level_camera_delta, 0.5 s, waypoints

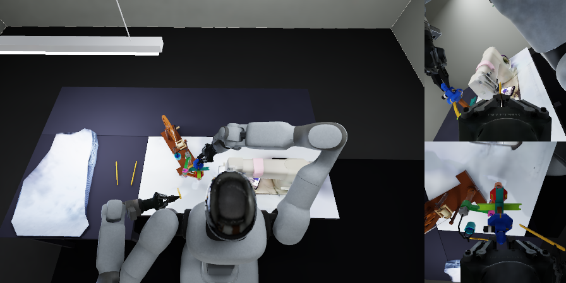R -72 1077 507, -53 85 0, 6 4 -100, 19. L -166 1136 341, 91 27 31, 7 63 -77, 3. Camera 1427, 0 87 50, 100 0 0

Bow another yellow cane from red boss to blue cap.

R500500500500500500481 L578498538508523489497
